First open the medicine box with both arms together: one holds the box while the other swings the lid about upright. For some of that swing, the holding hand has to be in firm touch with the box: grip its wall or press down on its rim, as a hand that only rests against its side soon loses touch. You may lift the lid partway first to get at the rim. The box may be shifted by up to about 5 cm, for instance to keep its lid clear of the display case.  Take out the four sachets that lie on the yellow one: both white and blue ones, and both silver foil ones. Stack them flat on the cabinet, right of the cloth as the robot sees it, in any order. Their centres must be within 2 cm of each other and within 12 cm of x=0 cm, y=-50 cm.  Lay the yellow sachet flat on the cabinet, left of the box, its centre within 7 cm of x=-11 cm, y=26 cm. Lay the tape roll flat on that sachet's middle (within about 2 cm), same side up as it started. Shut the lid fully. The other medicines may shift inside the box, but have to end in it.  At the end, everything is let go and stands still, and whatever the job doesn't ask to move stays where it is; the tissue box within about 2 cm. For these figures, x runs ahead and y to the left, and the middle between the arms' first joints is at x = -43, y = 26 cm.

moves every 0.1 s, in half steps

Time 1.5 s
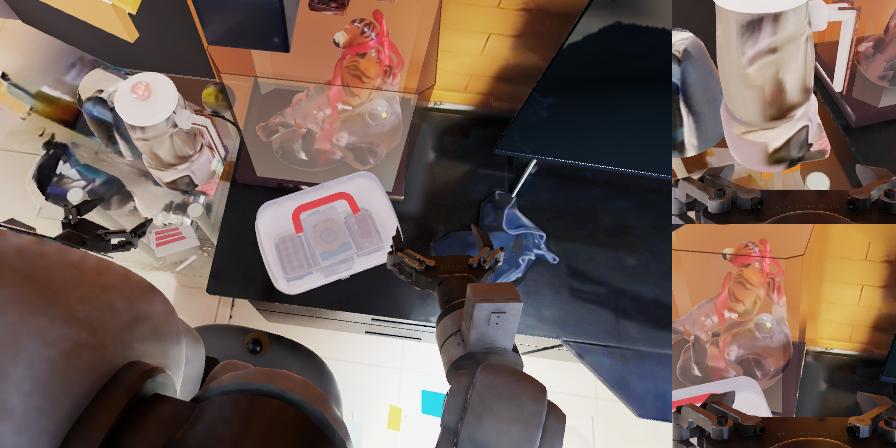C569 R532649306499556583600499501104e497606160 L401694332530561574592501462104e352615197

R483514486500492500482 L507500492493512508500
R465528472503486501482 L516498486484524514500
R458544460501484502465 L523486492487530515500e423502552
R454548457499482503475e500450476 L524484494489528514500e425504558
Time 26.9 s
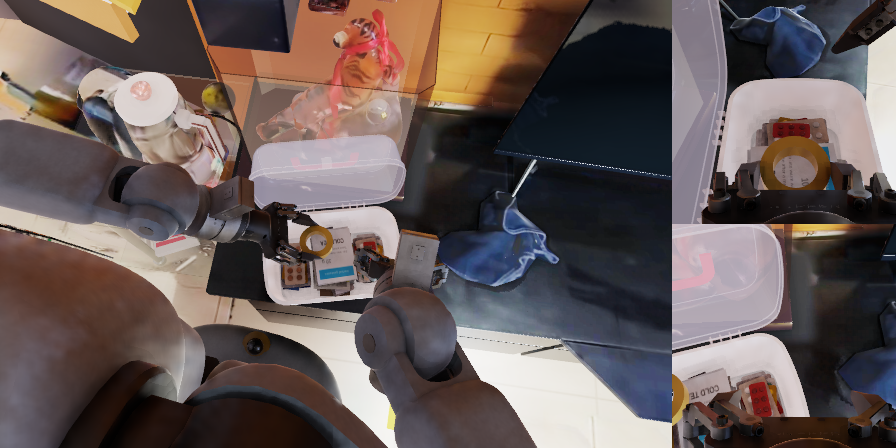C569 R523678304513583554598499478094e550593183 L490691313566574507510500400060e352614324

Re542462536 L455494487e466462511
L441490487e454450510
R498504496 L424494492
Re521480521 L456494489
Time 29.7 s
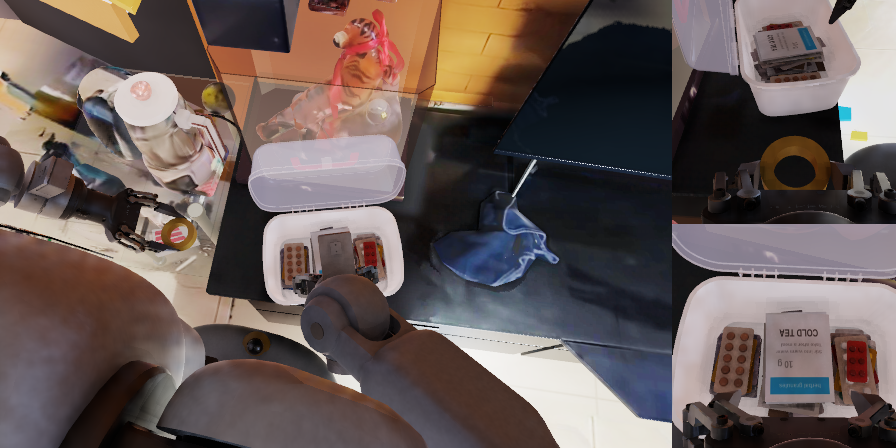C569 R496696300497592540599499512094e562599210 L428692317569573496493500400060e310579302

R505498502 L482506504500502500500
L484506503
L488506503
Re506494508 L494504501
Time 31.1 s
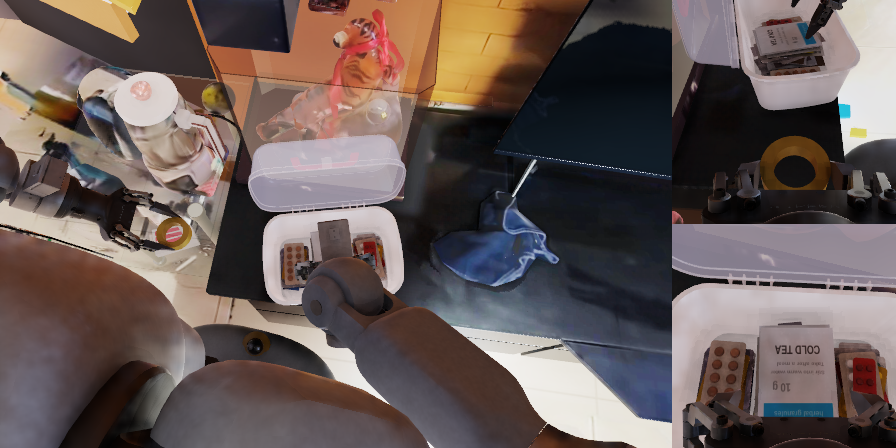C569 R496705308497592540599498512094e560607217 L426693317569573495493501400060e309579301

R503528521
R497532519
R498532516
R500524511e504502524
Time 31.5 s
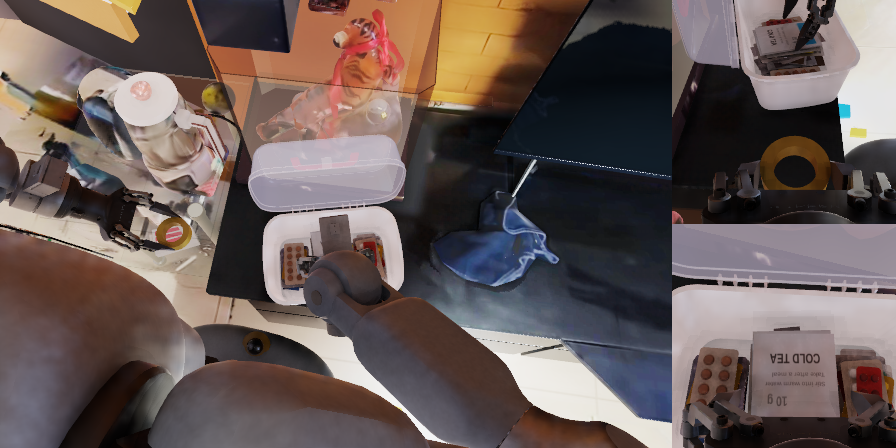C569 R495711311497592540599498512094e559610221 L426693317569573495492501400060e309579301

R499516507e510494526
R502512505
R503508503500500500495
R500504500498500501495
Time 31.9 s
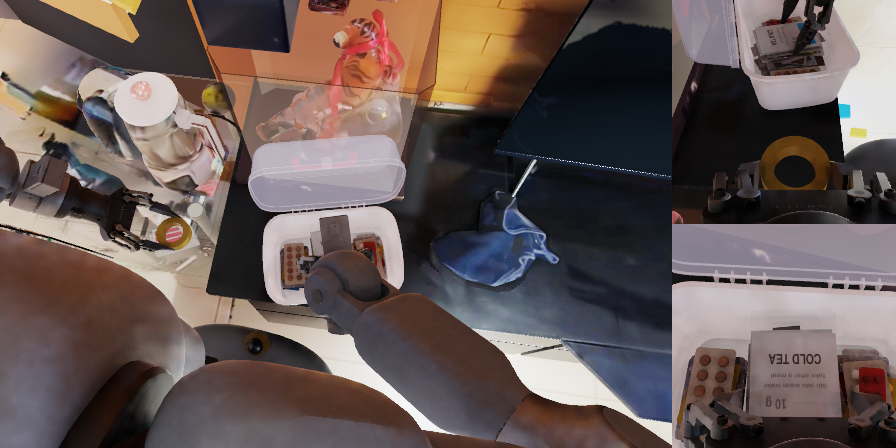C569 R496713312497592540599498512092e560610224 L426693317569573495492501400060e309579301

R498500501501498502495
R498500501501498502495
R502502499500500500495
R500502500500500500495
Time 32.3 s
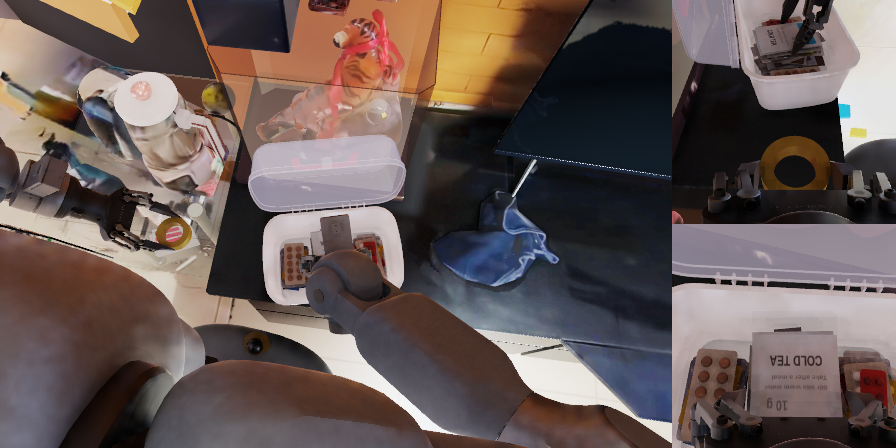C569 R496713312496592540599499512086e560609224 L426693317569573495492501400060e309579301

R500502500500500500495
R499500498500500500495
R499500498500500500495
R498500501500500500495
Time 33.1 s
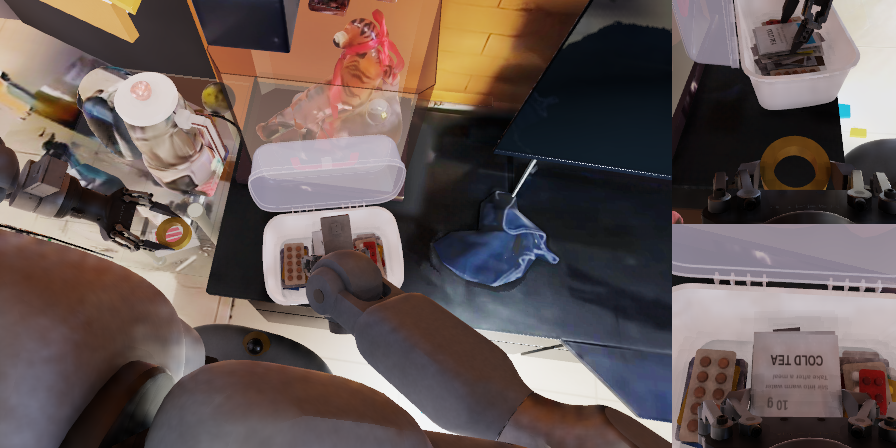C569 R496713312497592540599498512079e560609224 L426693317569573495492500400060e309579301

R500482500500500500508
R498466501
R496440502
R495422502e525458511
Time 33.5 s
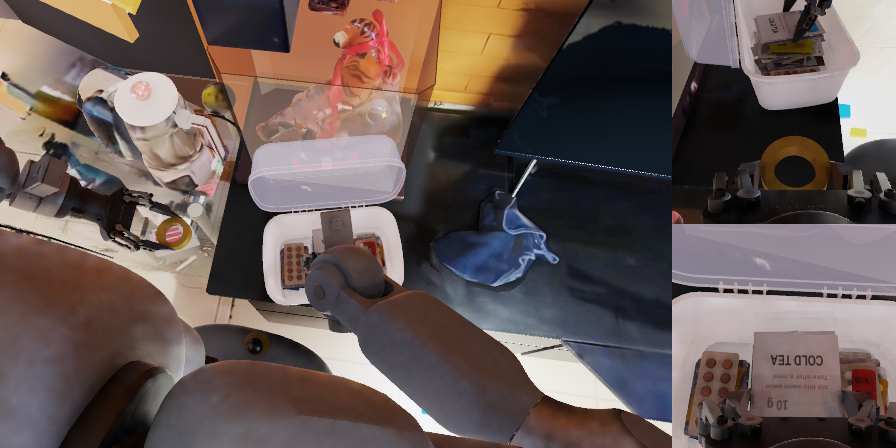C569 R496705311497592539599498511079e562606224 L426693317569573495492500400060e309579301

R494422507e524456515
R494430507
R495462502
R495486504
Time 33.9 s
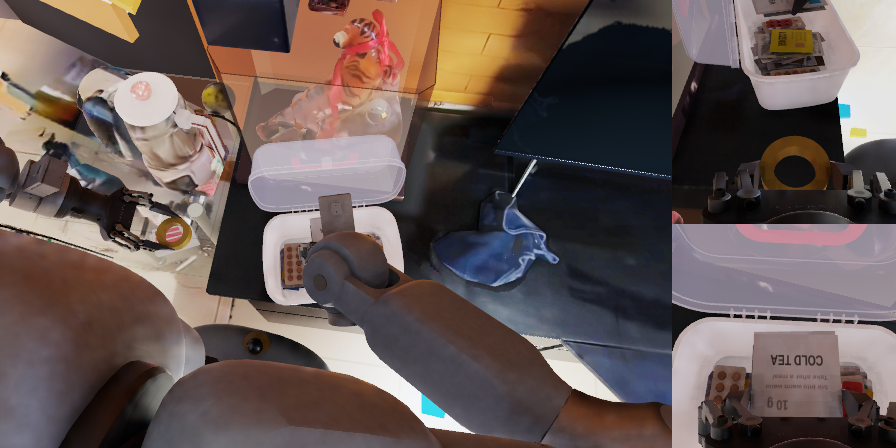C569 R496695312497592540599498512079e565599225 L426693317569573495492500400060e309579301

hold
hold
R529498502
R559498504
R556498508
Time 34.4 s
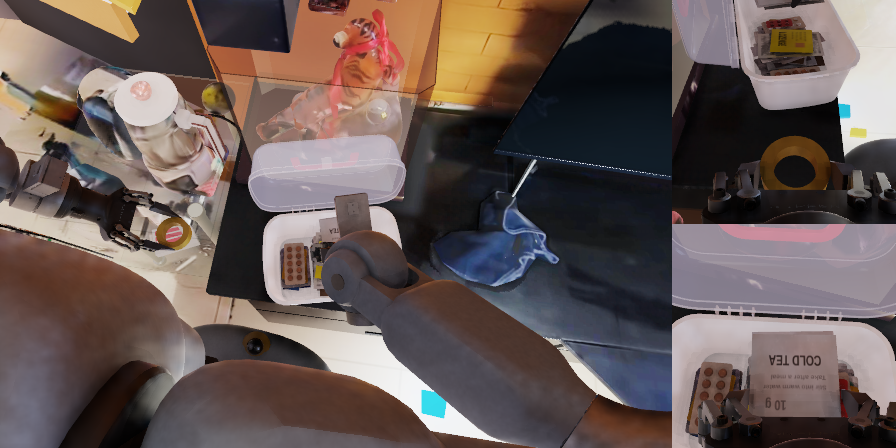C569 R501694312496592540599499512079e567595224 L426693317569573495492500400060e309579301

R554498508
R561498508
R584498511
R551500506
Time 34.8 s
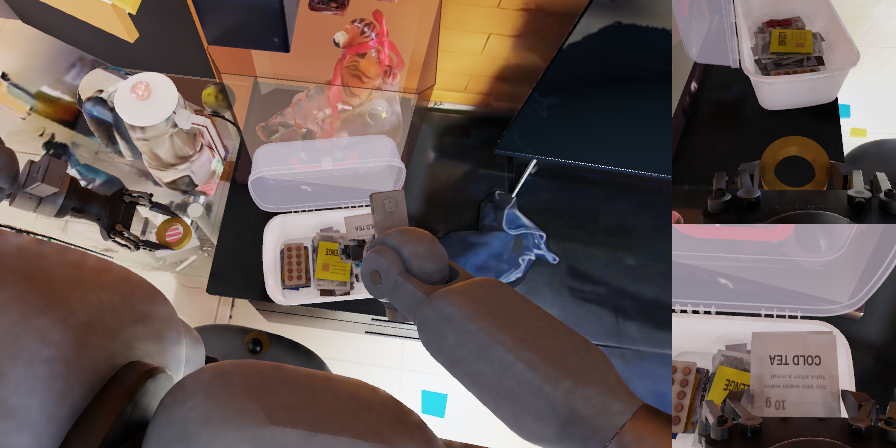C569 R514694313496592540599499512079e570585221 L426693317569573495492500400060e309579301

R551500506
R558498507e509458496
R584498511
R553500507
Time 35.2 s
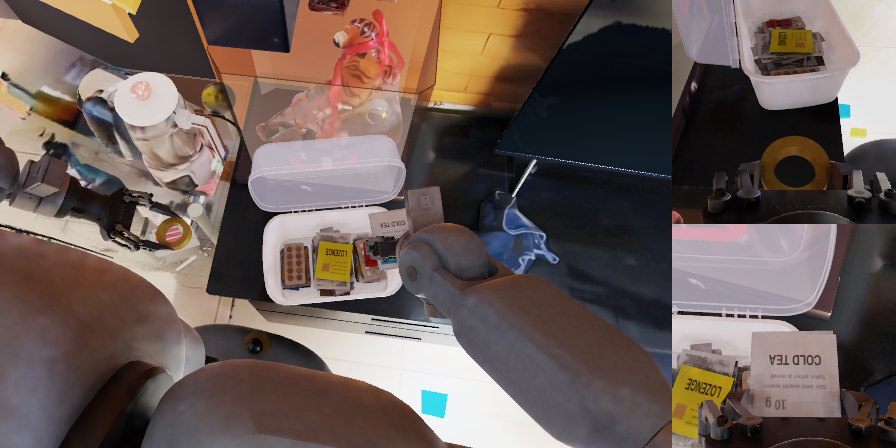C569 R525694315496592540599499512079e571577220 L426693317569573495492500400060e309579301

R552500503
R559498504
R584500506
R553500505
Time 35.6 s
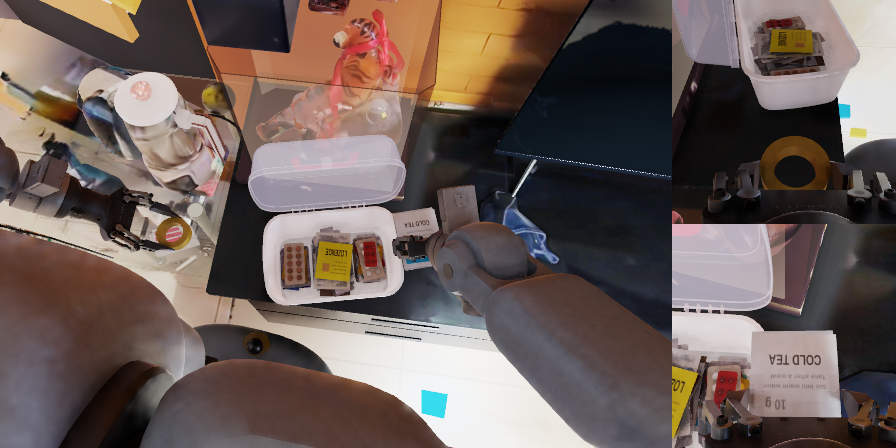C569 R535694315496592540599499512079e571573218 L426693317569573495492500400060e309579301

R551500501499504498500
R559498500500506500500
R584498502501508497500
R553500500
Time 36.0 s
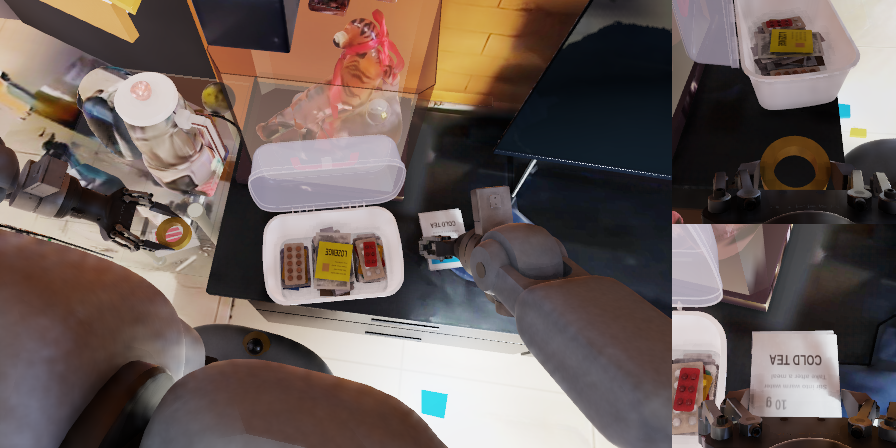C569 R546694315498592540600499509079e572569217 L426693317569573495492500400060e309579301

R549500498500506500500
R559500495501508502500
R584502491499512498500
R551502492499506498500
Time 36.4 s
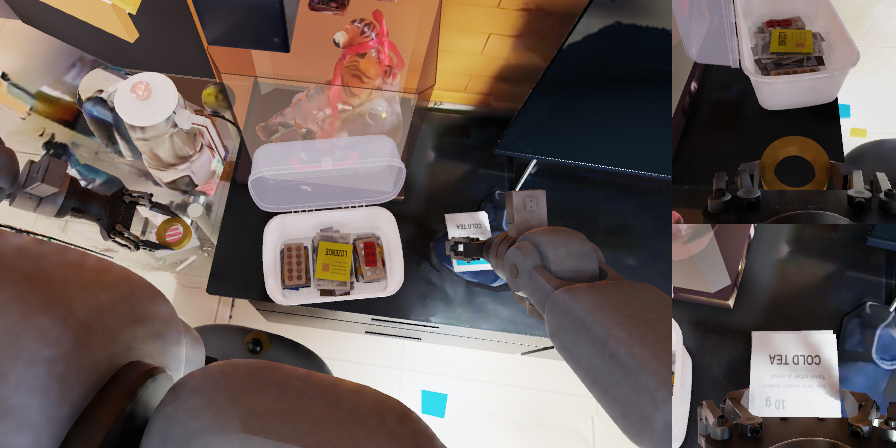C569 R559694313500592540600498503079e571566216 L426693317569573495492500400060e309579301

R547502492500508500500
R560502486500512500500
R581506479499516498500
R548506485500510500500
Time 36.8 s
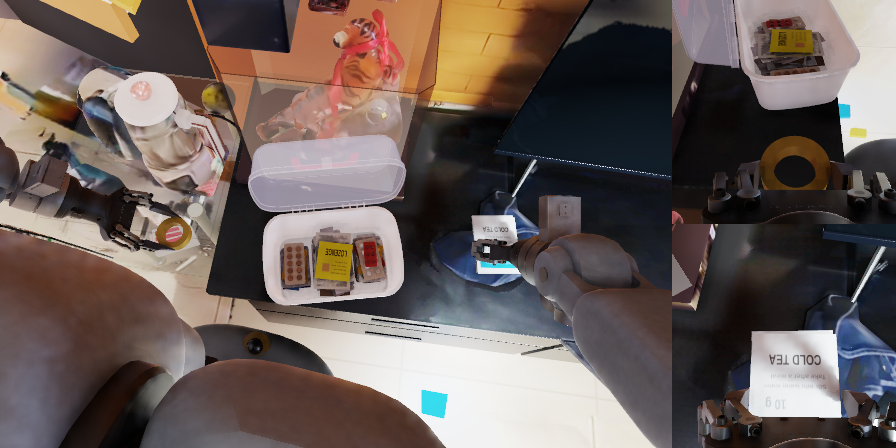C569 R570694312503592540600499496079e571564216 L426693317569573495492500400060e309579301

R545506484500510500500
R557506481498514501500
R577506476497516499500
R548504485499510498500
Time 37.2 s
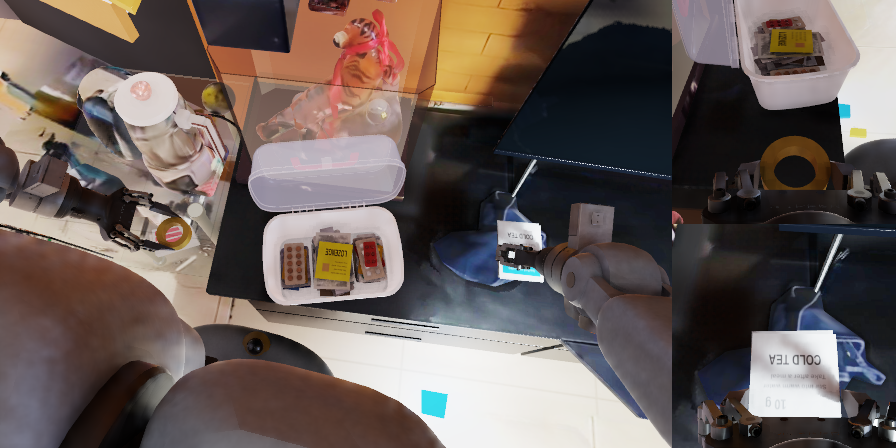C569 R582695309507592539599498486079e571563215 L426693317569573495492500400060e309579301

R548504485499510498500
R560506482500514500500
R575506477500516500500
R547506483498510501500
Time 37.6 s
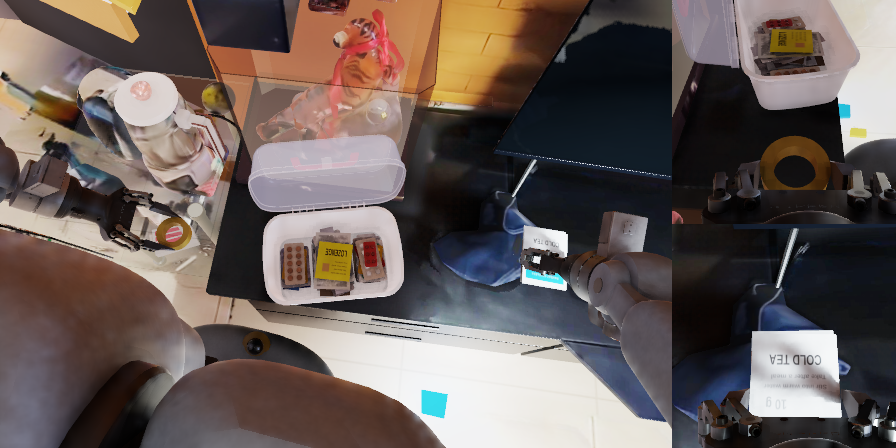C569 R593696306510592539597498478079e571563215 L426693317569573495492500400060e309579301

R550504484499510498500
R560504482500514500500
R573506478500516500500
R545506484500510500500
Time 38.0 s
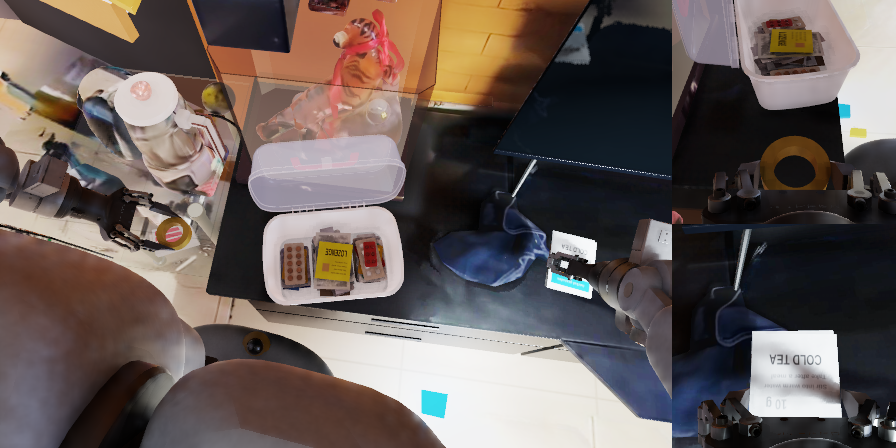C569 R604696303514591538595498469079e571564215 L426693317569573495492500400060e309579301

R545506484498510501500
R556508484498514501500
R577506481499516498500
R547500492502510499500
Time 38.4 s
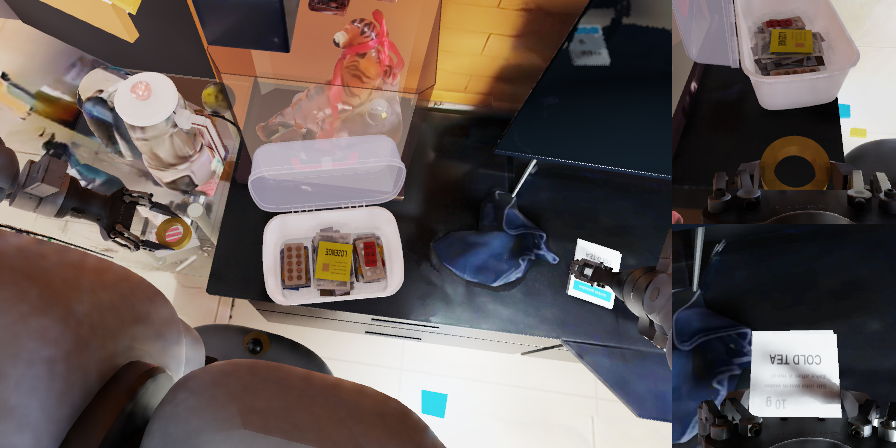C569 R615698299517592535592498461079e571566216 L426693317569573495492500400060e309579301

R547508492502510499500
R557518490500512500500
R569522487500514500500
R563532494502510499500e495560509
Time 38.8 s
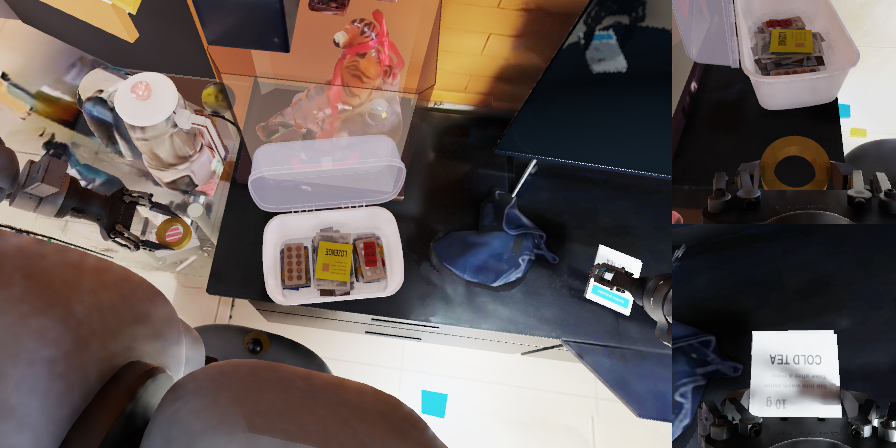C569 R625702298520592535589498454079e571573218 L426693317569573495492500400060e309579301

R557546494500508500500e492574512
R543550487498508501500
R539552494
R536556506
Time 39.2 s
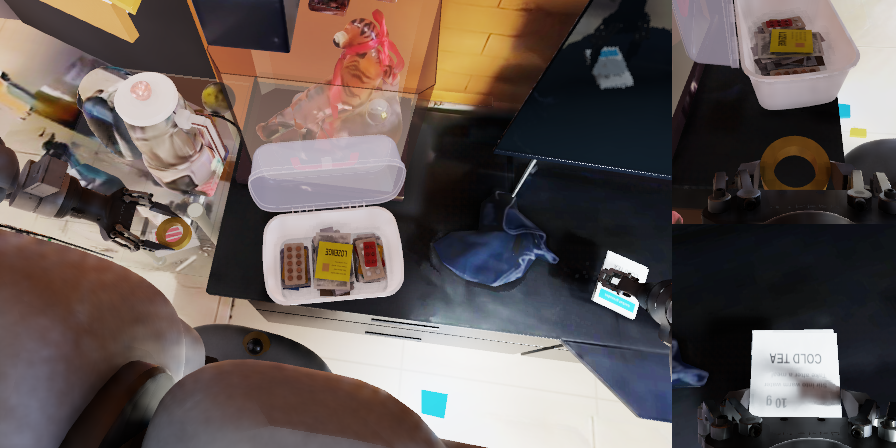C569 R633713298521592534587498451079e569586222 L426693317569573495492500400060e309579301

R526552504
R522548499
R521548497
R512542497
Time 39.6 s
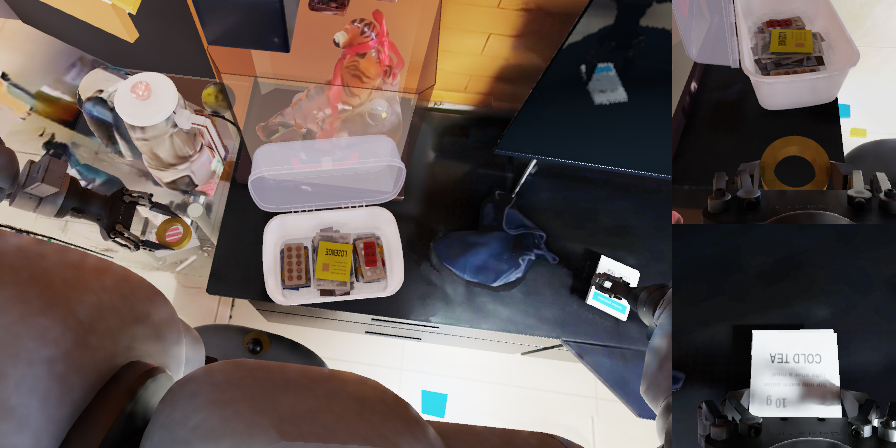C569 R636724299521592534587498451079e566597229 L426693317569573495492500400060e309579301

R506528495
R507510497502500499514
R505502498500500500514
R501500497500500500511
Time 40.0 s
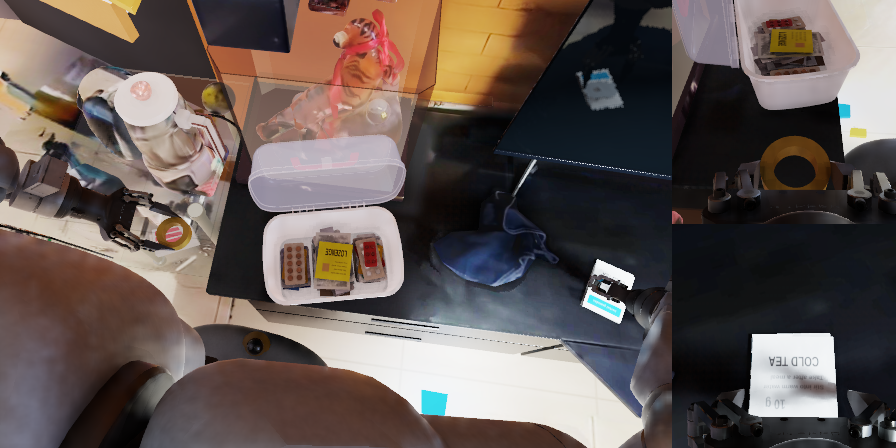C569 R637726298521592534587498451091e565600231 L426693317569573495492500400060e309579301

hold
hold
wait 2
R497480499
R494460496
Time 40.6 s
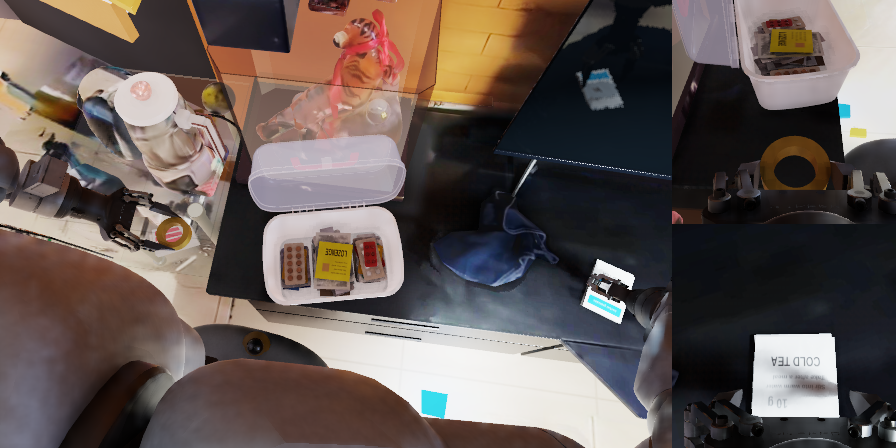C569 R637723298521592534587498450093e566597228 L426693317569573495492500400060e309579301

R482440490
R465432485
R451424485
R449422484
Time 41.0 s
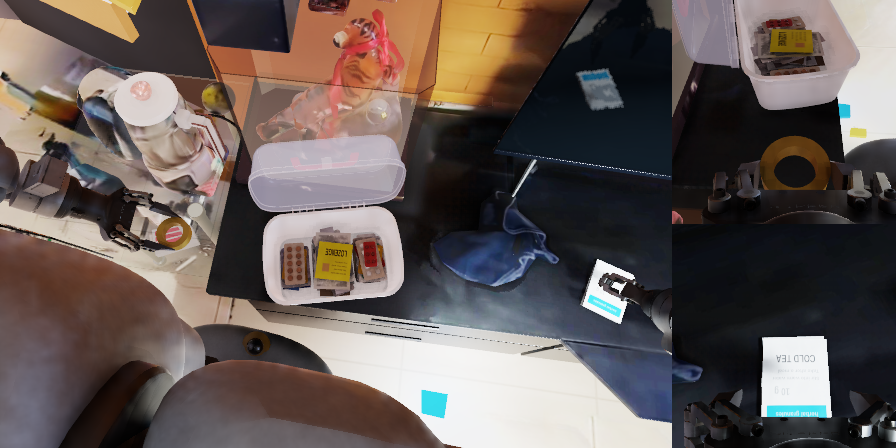C569 R632707294522591534586498449093e570580219 L426693317569573495492500400060e309579301

R454432486
R459446488
R473474493
R487498495
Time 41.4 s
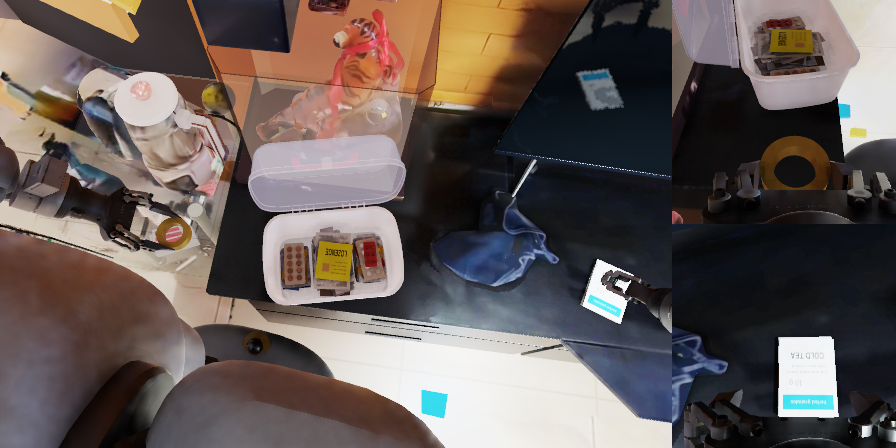C569 R627698293521591534587498451093e571566215 L426693317569573495492500400060e309579301

R494506496
R497504497
R498504496
R499502498
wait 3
R469500505496490500500
R440498514491482500500
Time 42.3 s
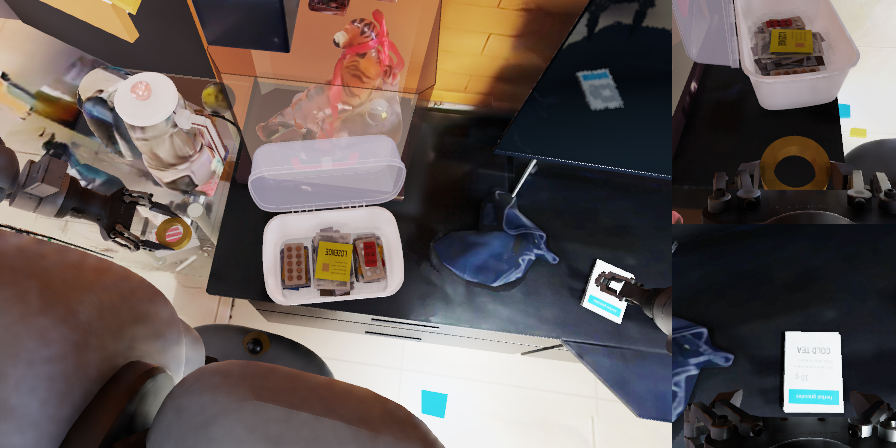C569 R623698292520592533589497454093e571566215 L426693317569573495492500400060e309579301

R441498515492484501500
R443494519495482502500
R438492519492480501500
R427492524492478501500
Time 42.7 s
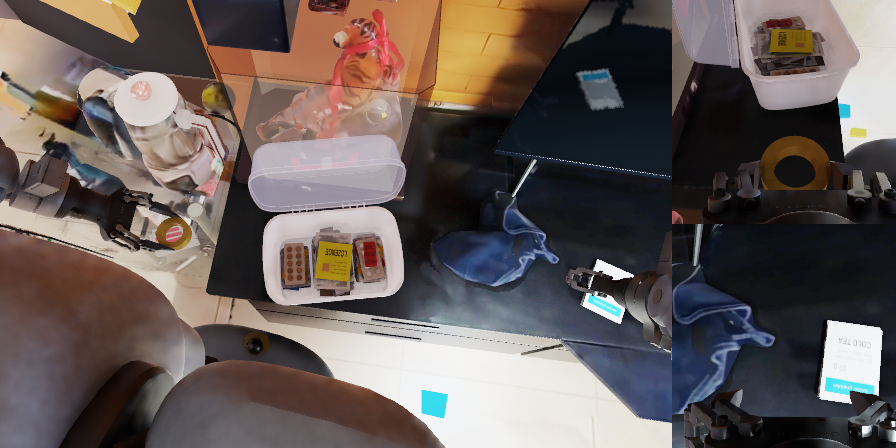C569 R612698295516594529594495465093e571564215 L426693317569573495492500400060e309579301

R450494520496484500500
R451492518496486500500
R442492517491482500500
R426492525492478501500
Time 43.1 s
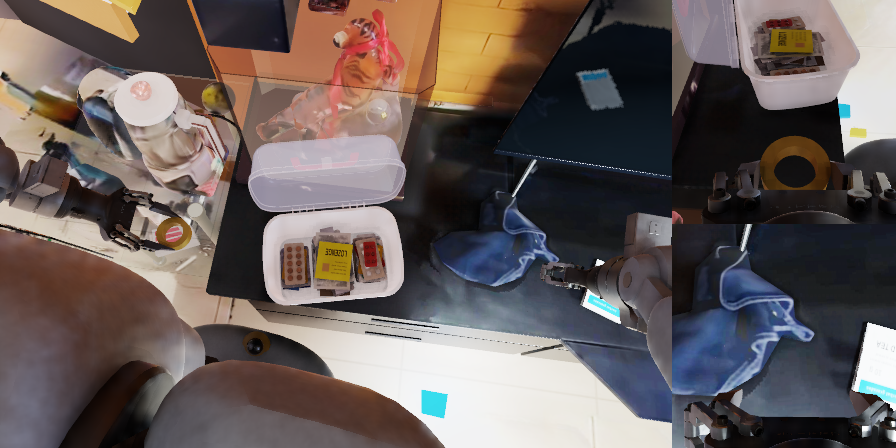C569 R599697298512596525598494479093e571564215 L426693317569573495492500400060e309579301

R450494520496484502500
R449496519496484502500
R438494519491480500500
R422492526492478501500
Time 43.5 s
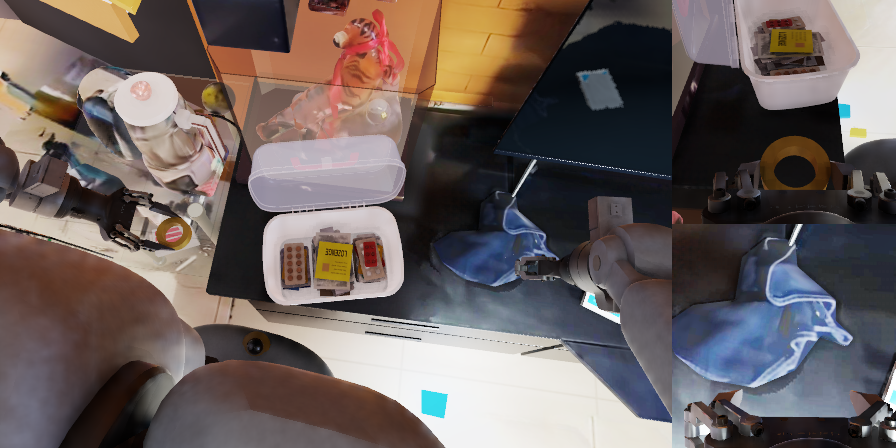C569 R587696301508598520599493492093e571566216 L426693317569573495492500400060e309579301

R448494521496486502500
R452494520496486502500
R440494518492480501500
R422492526499476503500
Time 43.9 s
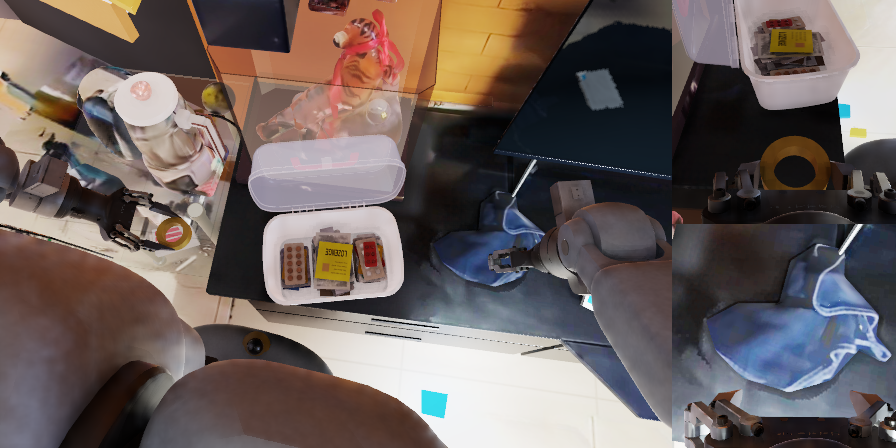C569 R576695304505598518600494505093e572568217 L426693317569573495492500400060e309579301

R455492518494488501500
R479494512493496499500e507476541
R470492516490490498500e510460566
R443488525488480499500e511448587
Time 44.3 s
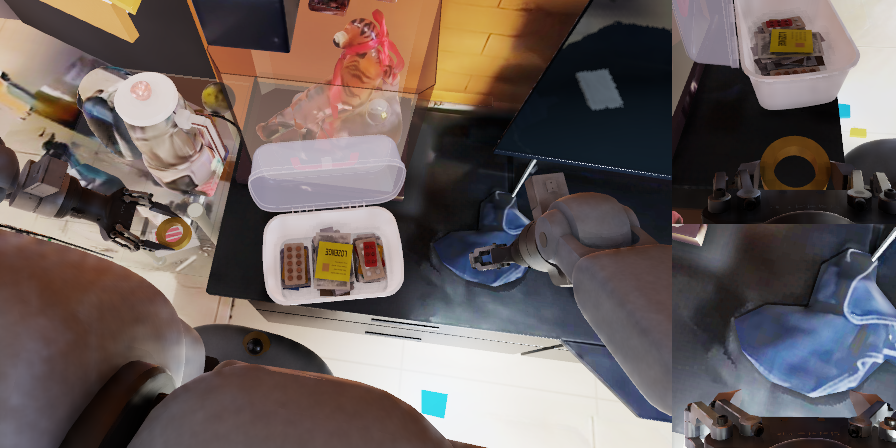C569 R570696305503599516599495510093e572566221 L426693317569573495492500400060e309579301

R427482528486472498500e509440603
R448478521489476496500e504442586
R453478517493474494500e501450570
R444486516496472500500
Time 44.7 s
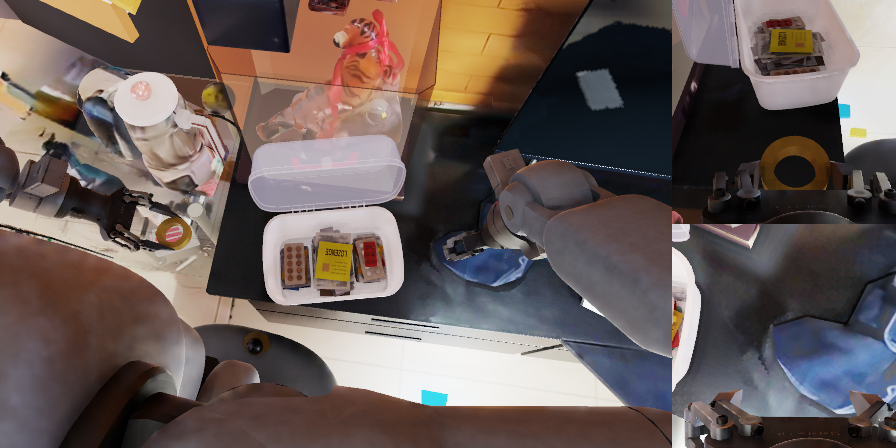C569 R558694309502599510597496525093e573558236 L426693317569573495492500400060e309579301

R439496510497474503500
R438498508500472504500
R431502507499466507500e493478553
R450502505500476504500e491472552
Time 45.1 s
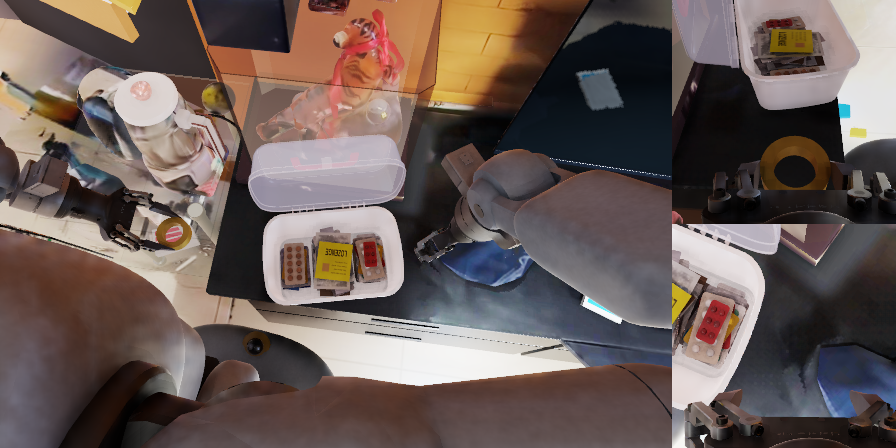C569 R543694311496600508588500547093e573555246 L426693317569573495492500400060e309579301

R458500504502476504500
R445504499503468507500
R434504499504464509500
R438506495504464509500e489484540
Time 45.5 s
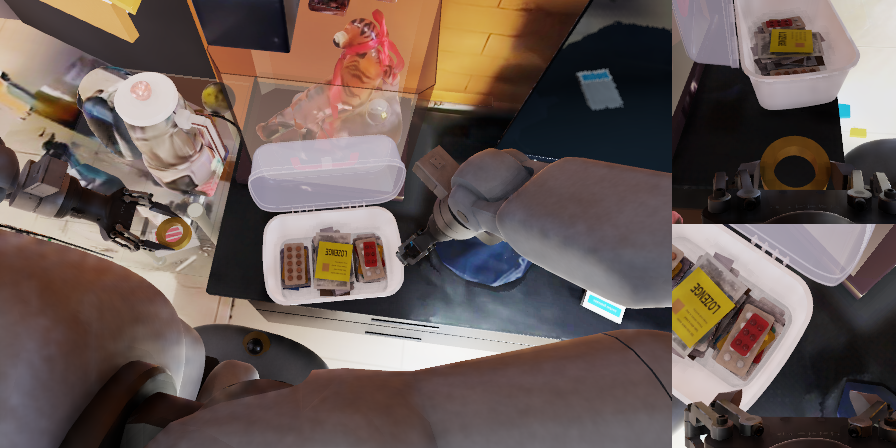C569 R532695312489599510576502566093e571553253 L426693317569573495492500400060e309579301

R440508490505464511500e489486538
R446508492507464510500
R448508493507464510500
R447508489507464510500
